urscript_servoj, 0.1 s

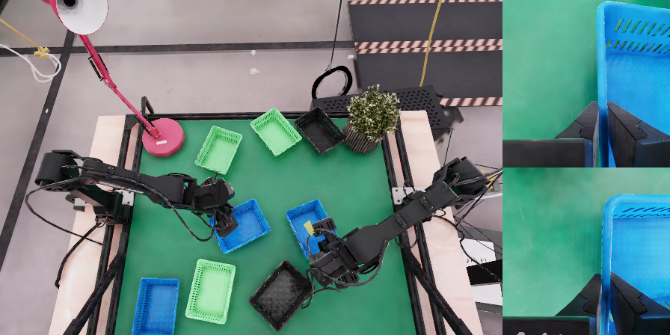R joints 32 96 65 -54 12 8, -128 -179 70, 14 18 -97, 91 38 20, 4. L joints -2 90 48 -16 -5 -30, -3 91 70, 7 -54 -84, -88 -43 20, 5. Camera -265 2 1005, 40 3 -92, 0 -100 -3
servoj([0.5548, 1.6727, 1.1362, -0.9495, 0.2135, 0.1454]) # right
rq_move(241) # right
servoj([-0.0369, 1.5737, 0.8387, -0.2743, -0.0959, -0.5162]) # left
rq_move(239) # left

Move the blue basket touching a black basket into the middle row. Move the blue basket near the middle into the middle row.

servoj([0.5271, 1.6940, 1.1563, -0.9579, 0.2169, 0.1864]) # right
rq_move(255) # right
servoj([-0.0860, 1.6063, 0.8769, -0.3064, -0.2181, -0.7147]) # left
rq_move(255) # left
